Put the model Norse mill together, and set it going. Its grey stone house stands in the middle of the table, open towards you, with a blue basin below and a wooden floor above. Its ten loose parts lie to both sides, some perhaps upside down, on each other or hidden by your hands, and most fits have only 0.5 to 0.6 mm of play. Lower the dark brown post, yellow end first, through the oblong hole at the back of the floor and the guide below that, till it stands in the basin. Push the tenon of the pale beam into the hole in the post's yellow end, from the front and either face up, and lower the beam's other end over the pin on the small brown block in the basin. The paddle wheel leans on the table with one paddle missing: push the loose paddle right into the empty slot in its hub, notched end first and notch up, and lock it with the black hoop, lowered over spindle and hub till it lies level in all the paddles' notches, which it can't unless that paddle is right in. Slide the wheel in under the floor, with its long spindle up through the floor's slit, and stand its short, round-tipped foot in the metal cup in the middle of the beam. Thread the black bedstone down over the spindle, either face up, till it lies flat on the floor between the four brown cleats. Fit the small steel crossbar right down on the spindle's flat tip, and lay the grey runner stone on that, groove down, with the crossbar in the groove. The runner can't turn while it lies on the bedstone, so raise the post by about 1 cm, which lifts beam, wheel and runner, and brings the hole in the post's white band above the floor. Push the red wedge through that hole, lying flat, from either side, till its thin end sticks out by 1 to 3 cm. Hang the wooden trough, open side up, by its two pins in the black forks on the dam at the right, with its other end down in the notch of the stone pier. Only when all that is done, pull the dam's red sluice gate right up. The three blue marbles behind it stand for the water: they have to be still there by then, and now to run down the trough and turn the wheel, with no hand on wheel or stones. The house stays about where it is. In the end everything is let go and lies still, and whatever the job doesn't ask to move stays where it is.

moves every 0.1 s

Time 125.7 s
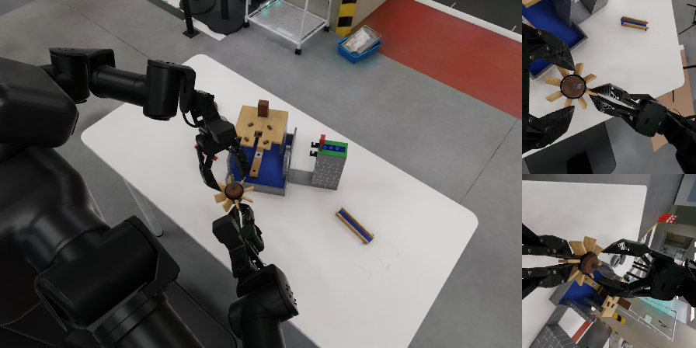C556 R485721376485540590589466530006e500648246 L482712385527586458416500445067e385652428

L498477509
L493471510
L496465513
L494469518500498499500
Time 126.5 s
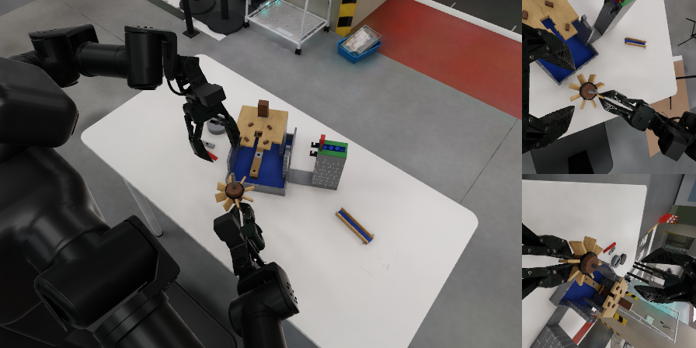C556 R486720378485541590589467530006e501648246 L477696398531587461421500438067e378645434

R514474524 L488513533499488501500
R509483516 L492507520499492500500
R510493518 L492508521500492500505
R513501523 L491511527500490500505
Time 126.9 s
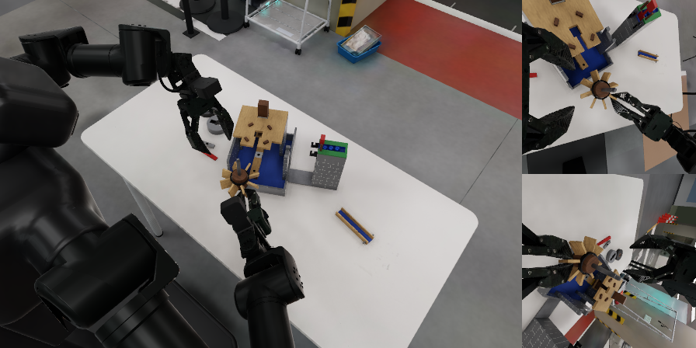C556 R490716385484540590589466531006e502650249 L474700409536586465430500428069e371647434

R518500529 L488514533500488501500
R512499520 L491509522500491501500
R509506517 L492509522499491500500
R509515518 L491511528499490500500
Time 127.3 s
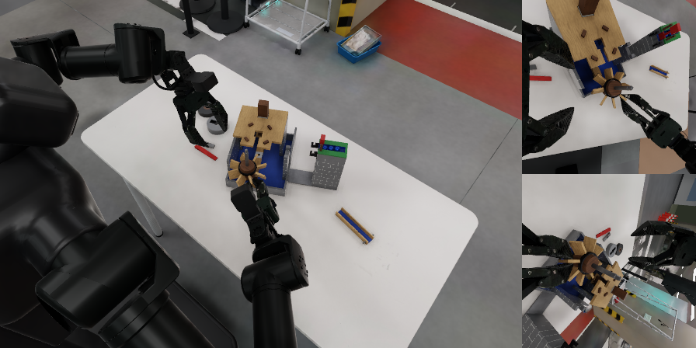C556 R494718394485540590589466530006e500657255 L470705419541587470441500419071e365649433

R510518521 L488515534500488501500
R508511514 L492509522500492500500
R505504515 L491509521499492500500
R505502520 L490511528500489500500
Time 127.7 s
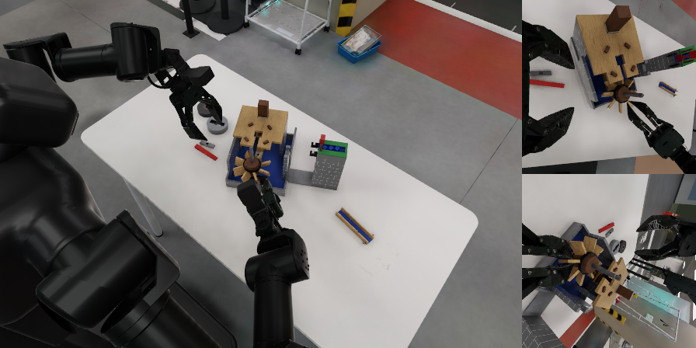C556 R497722400485540590589466530006e499664261 L467710430544587476453500412071e361651432

R505501523 L488514534500487501500
R504500516 L491509521499492501500
R502500507 L491509522499492500505
L491512529500489500505
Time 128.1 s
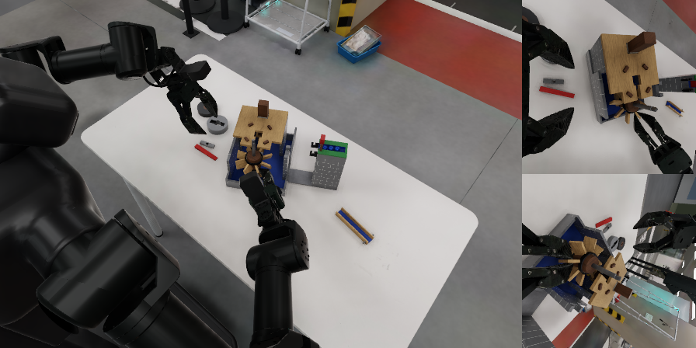C556 R498722405485540591589466530006e498666265 L464714441547587483465500406073e357652431

L487515534500487501500
L491509521499492500500
L491509522499492500500
L491511529500489500500
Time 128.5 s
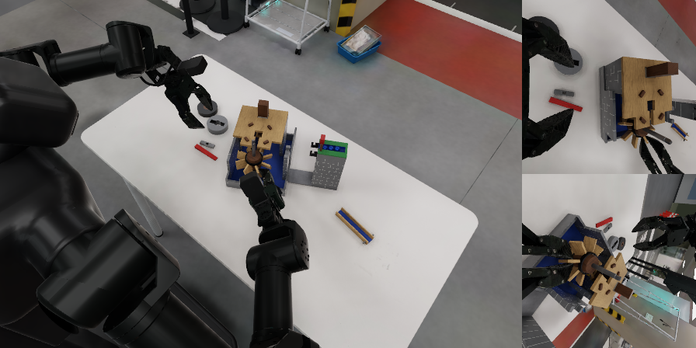C556 R498722405485540591589466530006e498667265 L460719452549587489479500402076e356654430

L488514533500488500500
L492509520499492500500
L493509521499492500505
L492511528500489500505
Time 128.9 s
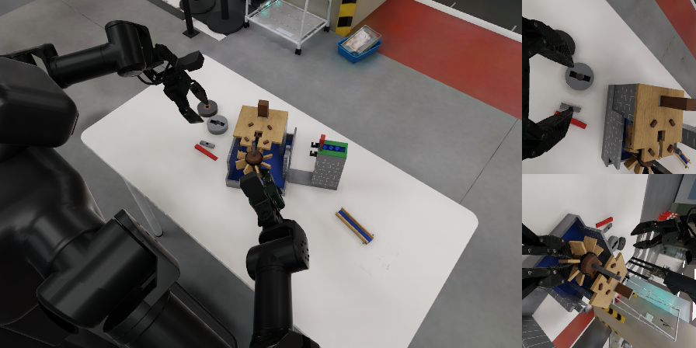C556 R498722405485540590589466530006e498667265 L457723463550587496493500400078e355656429

L489514532500488501500
L493509520499492500500
L493508521499492500500e504507496
L491510527500490500500
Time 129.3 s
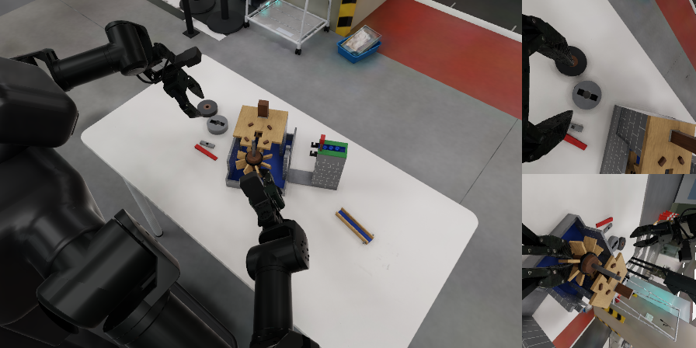C556 R498722405485540590589466530006e498667266 L454728473549587503506500400081e357658428

L490512527499489500500
L492509521499491500500
L497509517500494499500
L499509514500495499500
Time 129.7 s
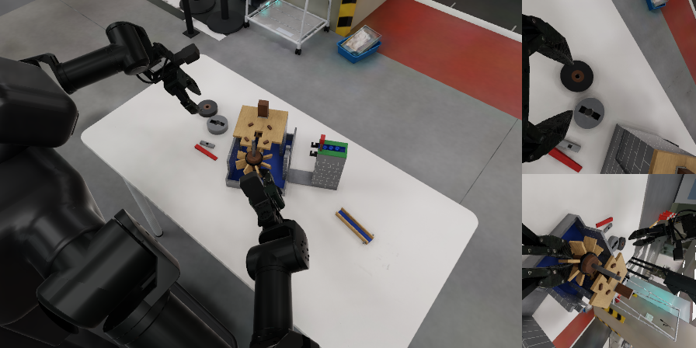C556 R498722405485540590589466530006e498667266 L451732482549587508517500402081e359660427

L498510511500496500500
L500507510500497500500
L500505508500497500500
L500503508
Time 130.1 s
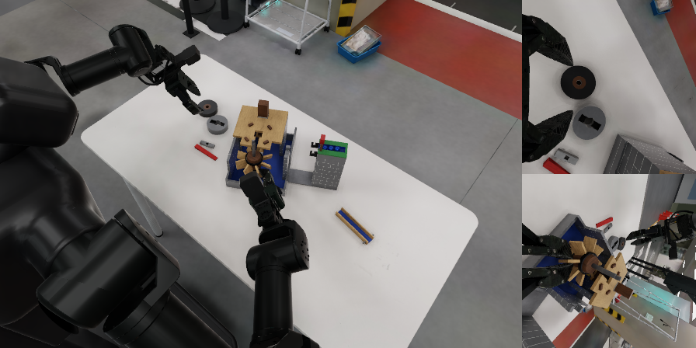C556 R498722405485540590589466530006e498667266 L451736485548587510522500402081e361661426

L500502507500498500500
L500502507500497500500
L501503506
L500502505
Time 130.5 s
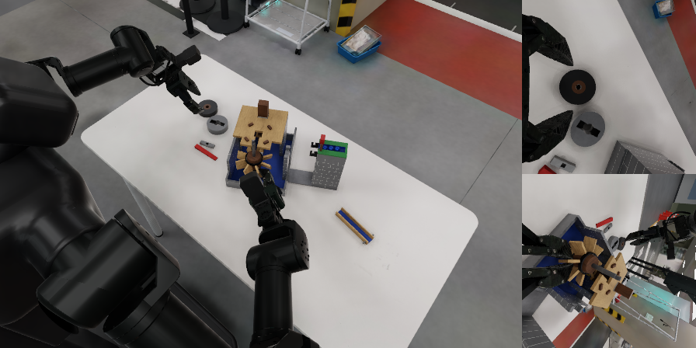C556 R498722405485540590589466530006e498667266 L451738487548587512524500403081e363661426

L500500503
hold
L501498500
L501498500
hold
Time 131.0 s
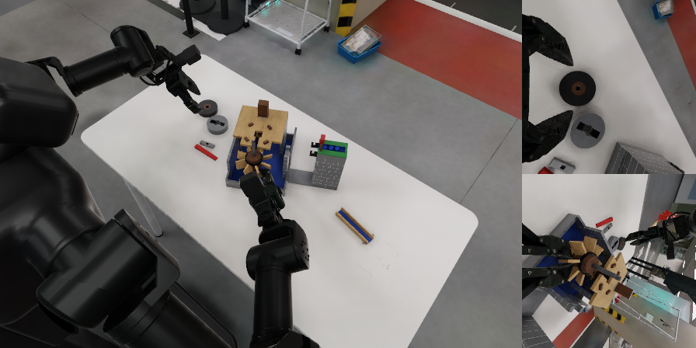C556 R498722405485540590589466530006e498667266 L451738488548587512524500403081e363661426

hold
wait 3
R500500501 L503506501
R501501503 L507512502
R501501504 L509516501
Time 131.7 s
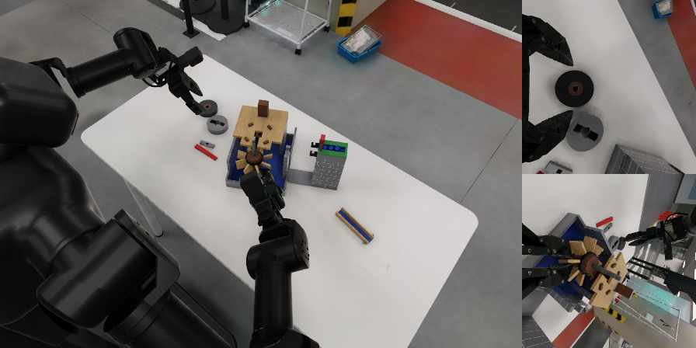C556 R499723406485540590589466530006e498667266 L452740488548587512524500403081e365661426

R501500504 L508516501
R502501509 L506512501
R503501514 L504508501
R503501517 L502503501500499500460
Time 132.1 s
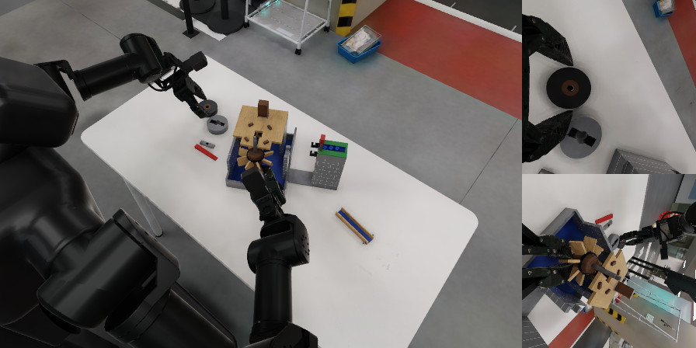C556 R500723410485540590589466530006e498669270 L455744489548587512524500403077e370662425

R503500517 L500501500500499500460
R503501516 L500501500500499500460
R502500515 L500501500500500500460
R502500511 L500501500500500500460
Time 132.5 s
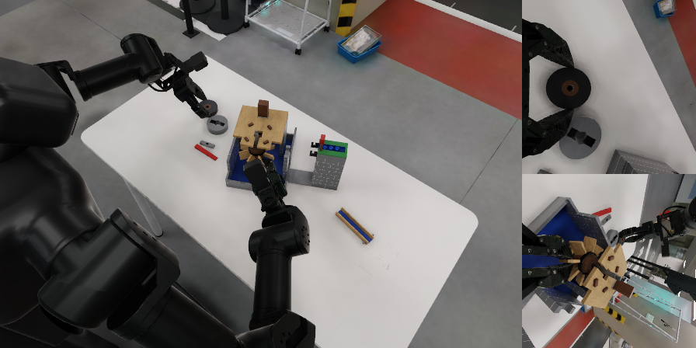C556 R501724416485540590589466530006e498671275 L455745489548587512525500403074e370662425

R501500509
R502501507
R501501507
R502500508
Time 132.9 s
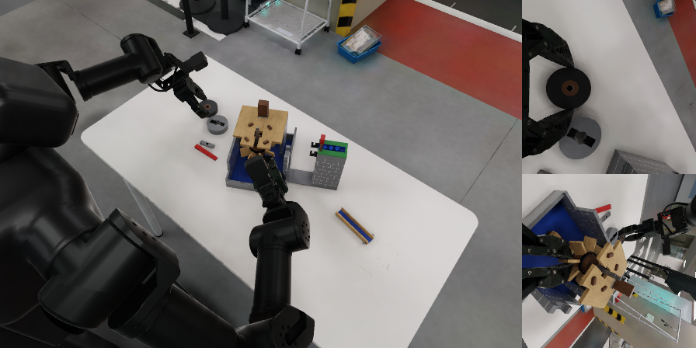C556 R501724419485540590589466530006e497672278 L455745489548587512525500403074e370662425

R501500507
R501500505
R500501503
hold
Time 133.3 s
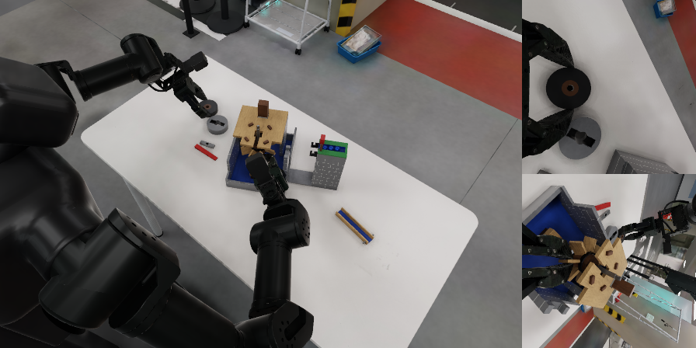C556 R502724421485540590589466530006e497672280 L455745489548587512525500403074e370662425

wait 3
R500500500
R500501500
R500502500
R500502500
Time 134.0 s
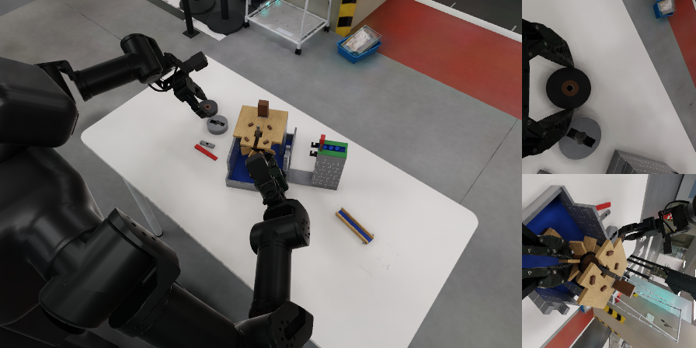C556 R502725421485540590589466530006e497673280 L455745489548587512525500403074e370662425

R500502500
hold
R500502500
hold
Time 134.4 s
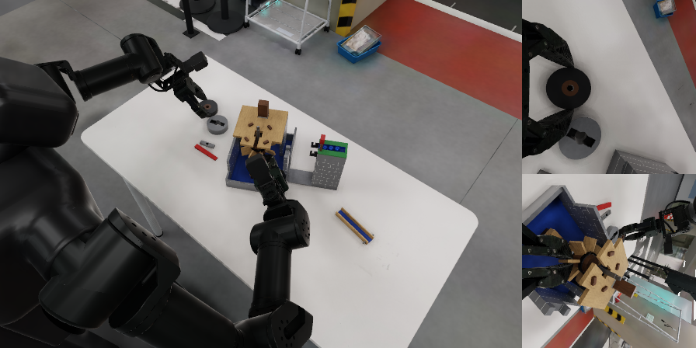C556 R502725421485540590589466530006e497673281 L455745489548587512525500403074e370662425

R500502500
hold
R500502500
R500503500
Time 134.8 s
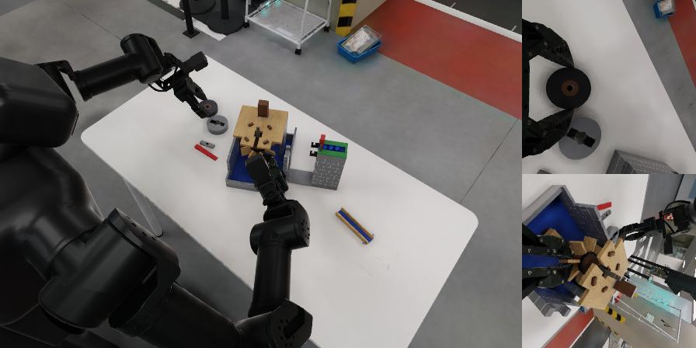C556 R502726421485540591589466530006e497673281 L455745489548587512525500403074e370662425

R500503500
hold
hold
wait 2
L500485500
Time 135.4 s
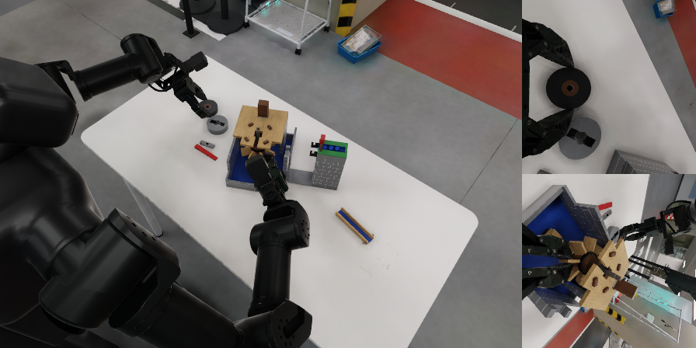C556 R502726421485540590589466530006e497673281 L455744488547587512525500403074e369662425

L501469500
L505454496
L507448489
L508453473501503498490
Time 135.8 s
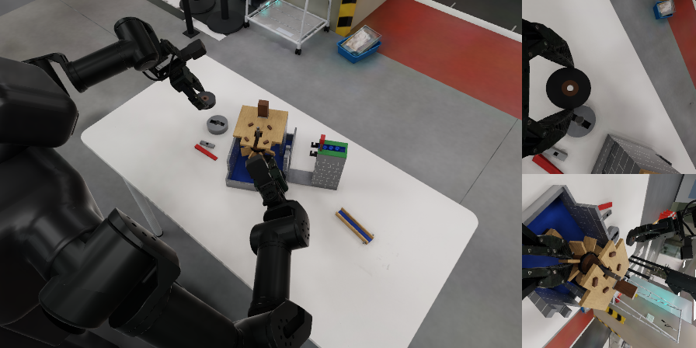C556 R502726421485540590589466530006e497673281 L455731485546588512526499403074e366659427

L510459461501504498490
L512467454500504499490
L516468454500504499490
L519472461500504499490
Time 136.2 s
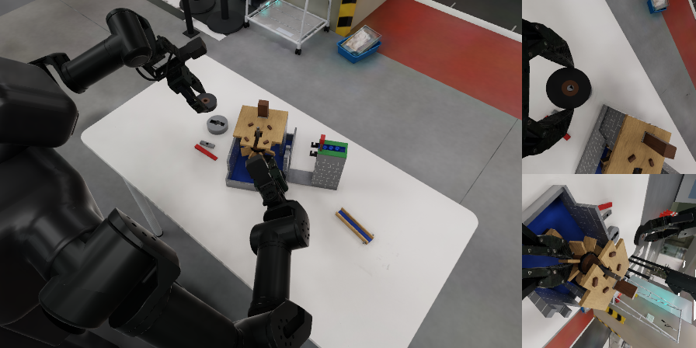C556 R502726421485540590589466530006e497673281 L459716466547588510521500402074e365661426

L520476468501503498490
L519478472501503498490
L512483486
L510484490e505483511
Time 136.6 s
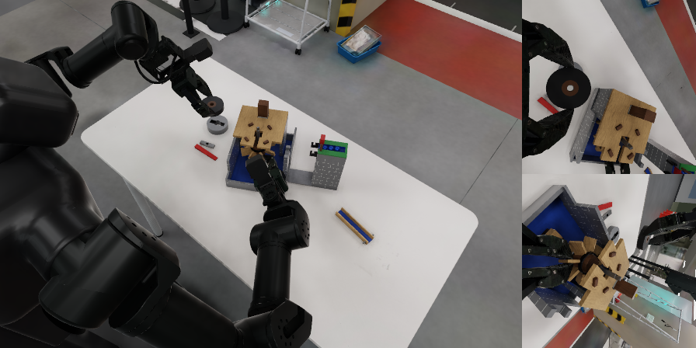C556 R502726421485540590589466530006e497673281 L466710455549587508518500402074e368659428

L515485480500502501490e509481511
L520480479
L515485487
L515488485500503499490
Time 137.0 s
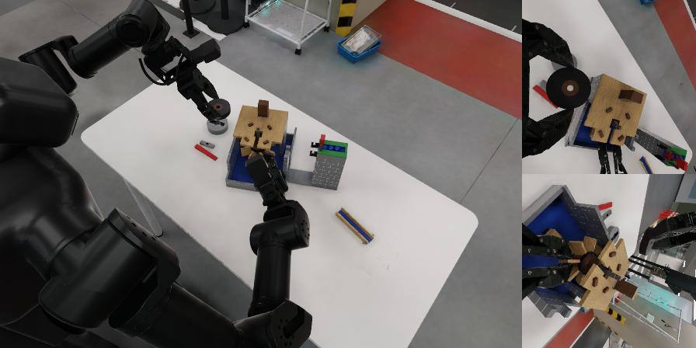C556 R502726421485540590589466530006e497673281 L472704448548587507516500401074e373654430

L519486480500503500490e515489504
L525483475501503499490
L516488487
L518491485499503500490e513488503
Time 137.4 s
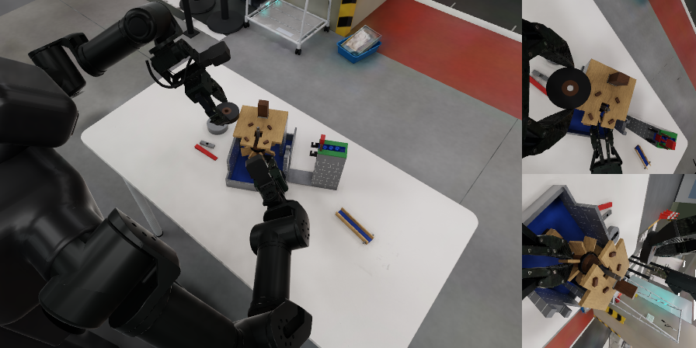C556 R502726421485540590589466530006e497673281 L479700440549587506512500401074e380651430

L524489484e519483504
L529486482501503499490
L531491485501503499490
L530494489500503500490
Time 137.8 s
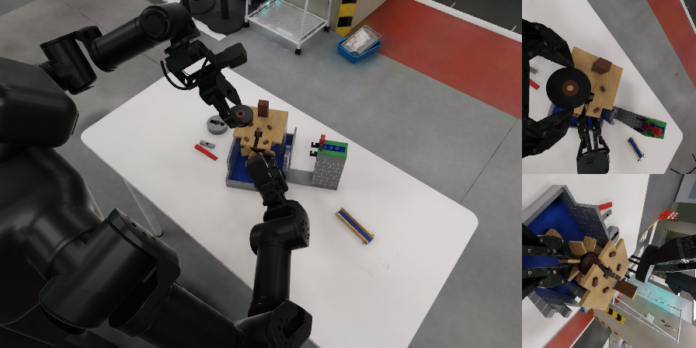C556 R502726421485540590589466530006e497673281 L490697434549587504509500400074e389646430

L526495491e518479502
L521495495e512478504
L512497499502501500490
L509502497
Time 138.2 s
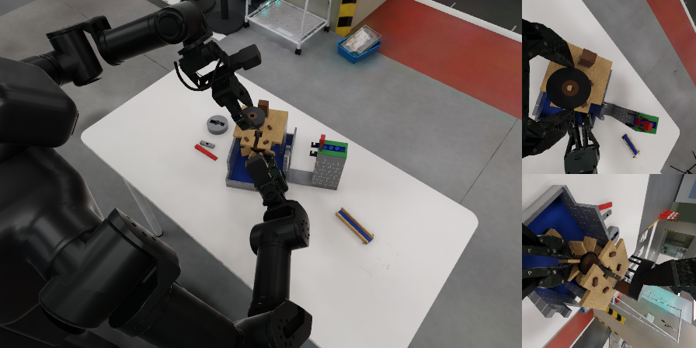C556 R502726421485540590589466530006e497673281 L498697431549587504508500400074e394640430

L507505497
L506506497e500488504
L505506498e499486505
L501505504501501501490
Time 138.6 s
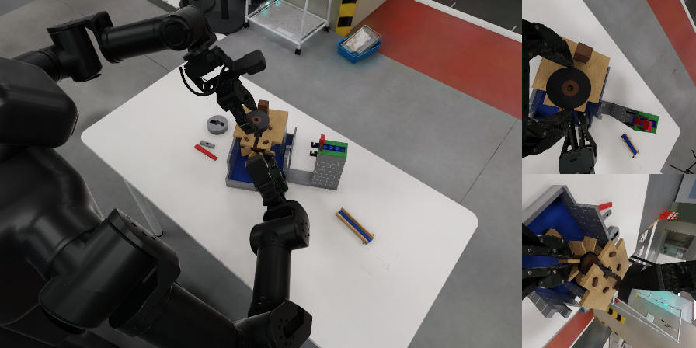C556 R502726421485540590589466530006e497673281 L500700430549587503507500400074e395637431

L503504501
L505504500
L504503497
L502500498
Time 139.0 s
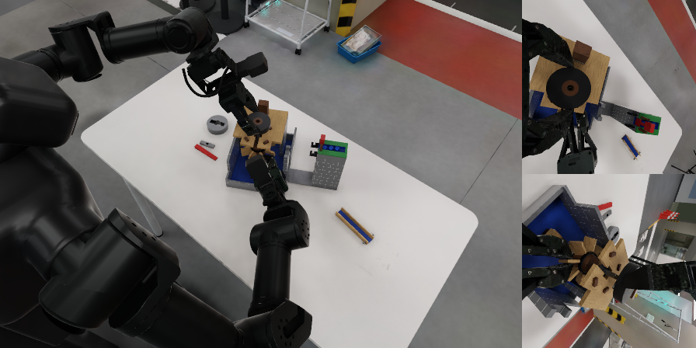C556 R502726421485540590589466530006e497673281 L501701431549587503507500400074e396637430

Le498494503
Le498494503
L499498502
L500498501
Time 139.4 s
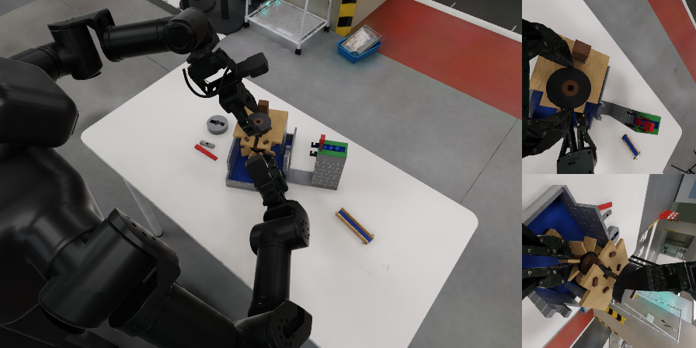C556 R502726421485540590589466530006e497673281 L501701430549587503507500400074e396636431

hold
hold
hold
hold
hold
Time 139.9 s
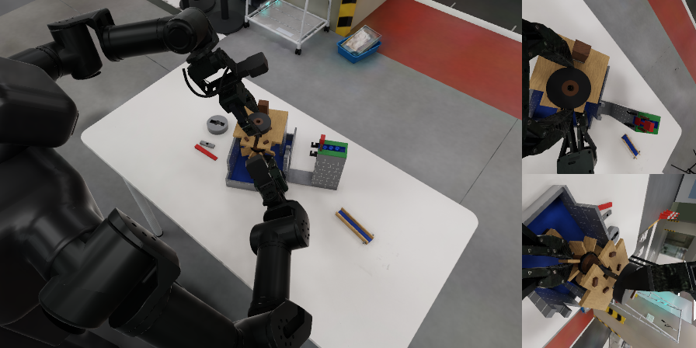C556 R502726421485540590589466530006e497673281 L501701430549587503507500400074e396636431

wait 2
L499502500500500499490
L499504500499500498490
L498505500
L499504500
